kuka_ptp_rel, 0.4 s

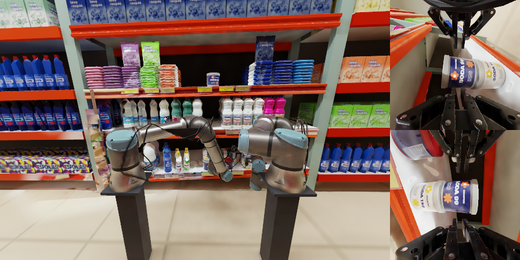R joints 60 -1 125 -292 -79 90, 511 -431 -223, 93 -31 -21, 19 -10 98, 16. L joints 33 -4 69 -234 -89 -95, 585 -313 -218, 54 -82 -19, -18 11 -98, 15. Camera -559 14 277, 97 4 -25, 4 -100 -2

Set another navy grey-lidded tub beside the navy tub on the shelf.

R: PTP_REL {A1 0.12, A2 -1.26, A3 -1.56, A4 2.81, A5 -0.11, A6 0.02}
R: GRIP(15.1)
L: PTP_REL {A1 0.64, A2 1.15, A3 -3.71, A4 2.57, A5 -0.63, A6 0.12}
L: GRIP(15.5)
